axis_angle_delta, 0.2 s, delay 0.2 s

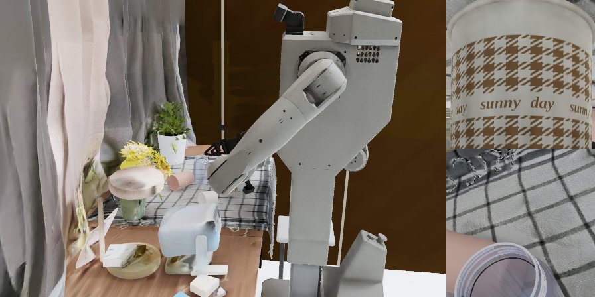R 442 -258 143, 92 -3 -39, -16 -94 -31, 89. L 336 -147 66, 50 -50 -71, 71 70 1, 60. Camera 115 1728 897, 13 -93 -34, -99 -13 0

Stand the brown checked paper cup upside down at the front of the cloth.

right position: 0.1 0.3 0.0
left position: 0.1 0.0 -1.1; rotation: 0.25 0.84 -0.48 0.6; gripper: 5.6
